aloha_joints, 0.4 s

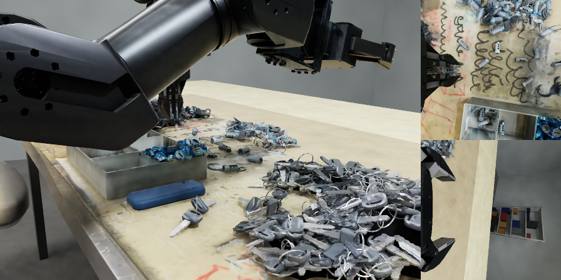R joints -1 -10 0 -118 -7 43 4, 566 -239 194, 95 11 -28, 12 -99 3, 107. L joints -93 31 -120 -102 63 58 -20, 416 148 66, 1 -3 -100, -99 -11 0, 12. Camera 6 -637 226, 54 81 -25, 83 -55 1
[-1.631, 0.542, -2.092, -1.779, 1.095, 1.019, -0.353, 0.11, -0.019, -0.169, -0.002, -2.055, -0.131, 0.746, 0.064, 1.00]

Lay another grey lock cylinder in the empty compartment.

[-1.332, 0.603, -1.676, -1.444, 2.128, 1.167, 0.663, 0.00, -0.019, -0.169, -0.002, -2.055, -0.131, 0.746, 0.064, 1.00]
